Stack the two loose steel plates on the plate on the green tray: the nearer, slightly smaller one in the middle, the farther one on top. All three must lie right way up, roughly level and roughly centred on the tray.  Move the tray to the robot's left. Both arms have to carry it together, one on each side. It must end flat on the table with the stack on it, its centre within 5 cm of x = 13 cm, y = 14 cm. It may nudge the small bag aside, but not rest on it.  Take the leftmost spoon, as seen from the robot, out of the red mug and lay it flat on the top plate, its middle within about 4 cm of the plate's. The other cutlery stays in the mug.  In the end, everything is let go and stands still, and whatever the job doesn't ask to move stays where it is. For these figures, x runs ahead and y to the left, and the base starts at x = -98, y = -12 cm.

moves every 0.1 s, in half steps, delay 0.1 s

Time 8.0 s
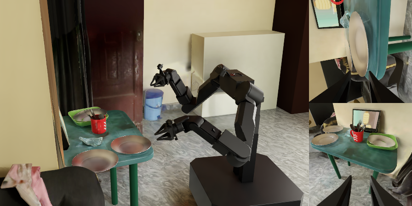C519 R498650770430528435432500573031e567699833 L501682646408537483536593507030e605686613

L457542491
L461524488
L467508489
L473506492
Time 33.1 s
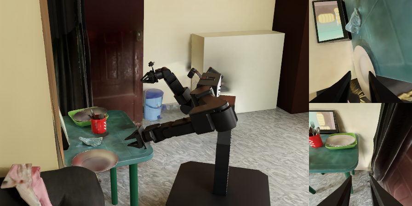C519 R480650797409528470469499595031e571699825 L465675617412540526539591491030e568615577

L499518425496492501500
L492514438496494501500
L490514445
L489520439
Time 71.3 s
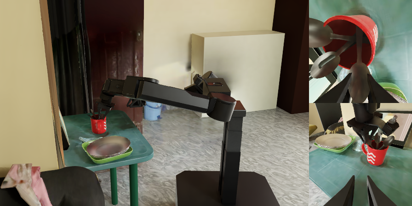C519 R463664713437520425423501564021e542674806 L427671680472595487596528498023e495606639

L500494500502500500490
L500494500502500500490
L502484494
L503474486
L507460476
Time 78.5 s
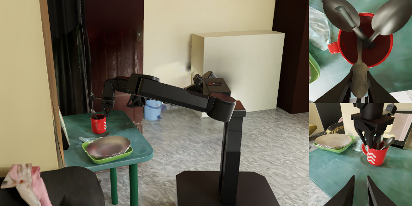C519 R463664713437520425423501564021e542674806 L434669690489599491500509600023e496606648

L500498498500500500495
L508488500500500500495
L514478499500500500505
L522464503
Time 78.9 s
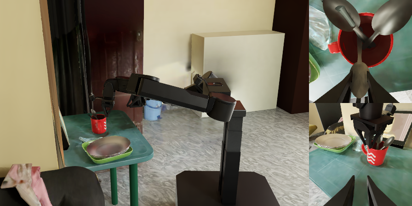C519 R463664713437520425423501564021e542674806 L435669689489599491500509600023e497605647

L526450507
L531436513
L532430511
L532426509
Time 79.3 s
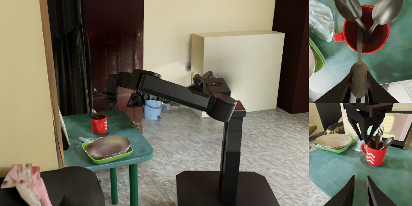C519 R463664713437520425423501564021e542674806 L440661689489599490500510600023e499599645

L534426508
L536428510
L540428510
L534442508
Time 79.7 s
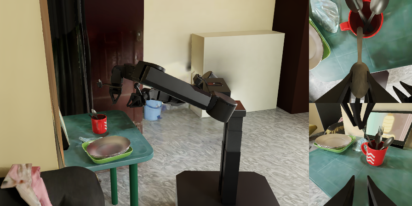C519 R463664713437520425423501564021e542674806 L447649690489599490500510600023e503590643

L528452507
L516476505
L506486504
L502490504
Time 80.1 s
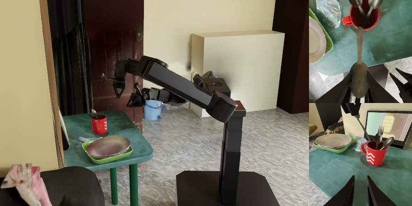C519 R463664713437520425423501564021e542674806 L451643691489599491500510600023e506585642

L502490504
L502490504
L502490504
L502490502
L502492502
L502496502
hold
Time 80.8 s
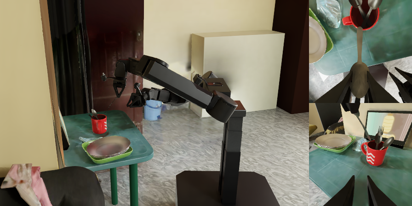C519 R463664713437520425423501564021e542674806 L451642691488599491500509600023e507585641

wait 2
L501504484502502506500
L501510466503504512500
L505520440505508514500
L505528430505508518500
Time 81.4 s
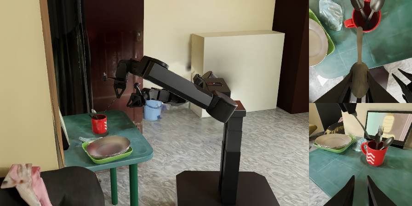C519 R463664713437520425423501564021e542674806 L451642687481598493501507600023e506585635

L513536429505510516500
L510534460502510508500
L512532461502510506500
L504530450503510516500
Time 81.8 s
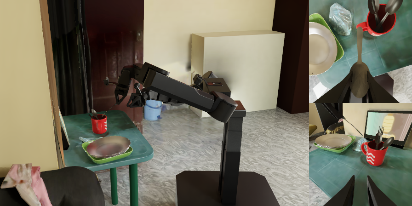C519 R463664713437520425423501564021e542674806 L452646675470595498505504600023e506589616

L509538428505508518500
L508532450502504508500e497542434
L512532461502508506500e499542442
L508534460505510514500
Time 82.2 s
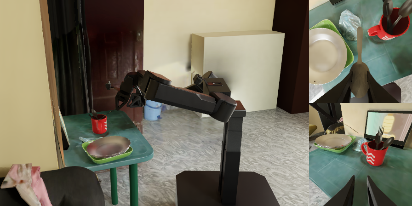C519 R463664713437520425423501564021e542674806 L452650664458591502509502600023e508595601

L509542432505506514500
L507546426505506512500
L509544438503508512500
L511540441503506512500
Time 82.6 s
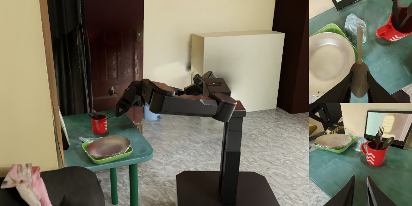C519 R463664713437520425423501564021e542674806 L452655653448585507515500599023e512603587

L509542442503506512500
L509548438502506510500
L509546440502504506500
L509548438502502506500
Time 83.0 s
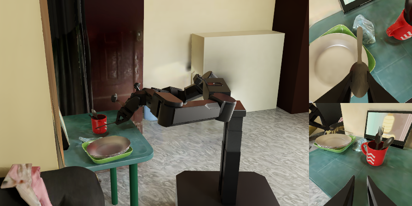C519 R463664713437520425423501564021e542674806 L453661641440579513520499598023e519611574

L505548440500504510500e542550446
L509550442500502506500e540546452
L512552443504502504500
L506544444502504510500
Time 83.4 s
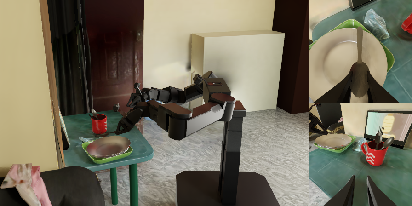C519 R463664713437520425423501564021e542674806 L453669630434573516523499597023e527619564

L505544442502500508500
L508552458
L503548476
L501544488
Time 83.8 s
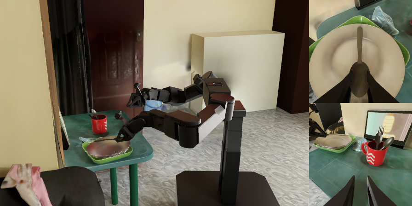C519 R463664713437520425423501564021e542674806 L454675622430569519525498597023e535624557

L502542490
L498526490498498500520
L498518490498498500520
L498512490498498498512
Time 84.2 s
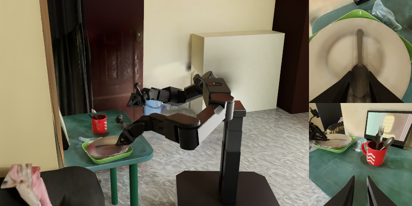C519 R463664713437520425423501564021e542674806 L455679623430569520525498597035e534626557

L500512490
L498512490
L498512490
L506498490
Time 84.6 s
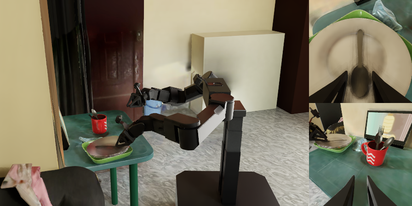C519 R463664713437520425423501564021e542674806 L454679622430569519525499597041e535626557

L512478491
L522442491
L530412497
L526392503502502506500
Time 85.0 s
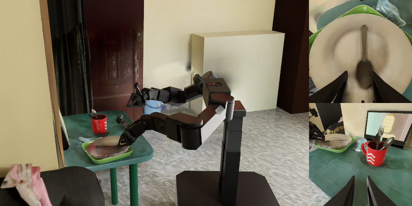C519 R463664713437520425423501564021e542674806 L458676619432571517524499597041e538624556

L522390505502504506500
L512428507502504506500
L504466504
L504494506
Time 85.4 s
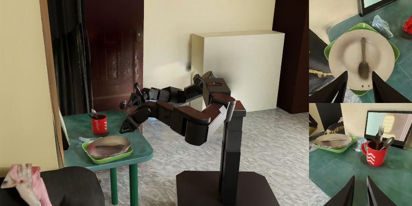C519 R463664713437520425423501564021e542674806 L460660619430569518524500597041e543619554

L504496506
L504496506
L504496506
L504496504
L502498504
hold
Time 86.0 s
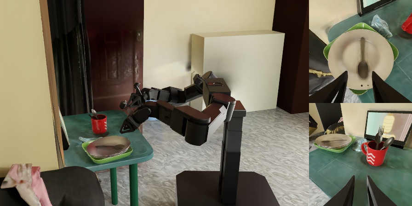C519 R463664713437520425423501564021e542674806 L461660619430569518525499597041e543619554

hold
hold
hold
hold
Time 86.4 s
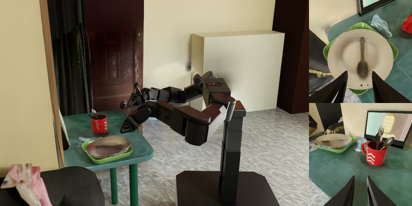C519 R463664713437520425423501564021e542674806 L461660619430569518525499597041e543619554

hold
hold
hold
hold
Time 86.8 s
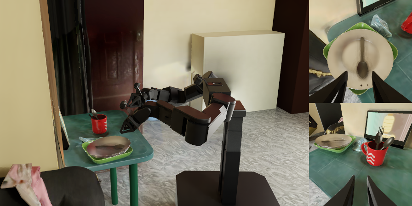C519 R463664713437520425423501564021e542674806 L461660619430569518525499597041e543619554

hold
hold
hold
hold
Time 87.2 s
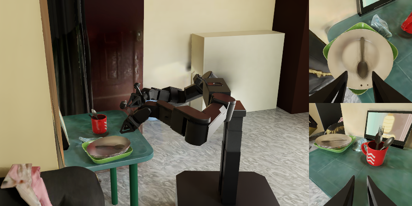C519 R463664713437520425423501564021e542674806 L461660619430569518525499597041e543619554

done
